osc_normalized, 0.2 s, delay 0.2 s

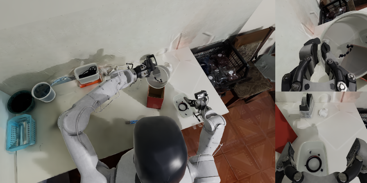R 455 -352 188, 93 24 -28, 26 -97 1, 120. L 580 -89 367, 44 -85 -28, -84 -28 -48, 2. Camera 42 48 1188, 42 -3 -91, -9 -100 -1

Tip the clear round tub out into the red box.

[0.000, 0.000, 0.000, 0.000, 0.000, 0.000, -1.00, 0.002, -0.006, -0.001, -0.008, -0.008, -0.004, 1.00]
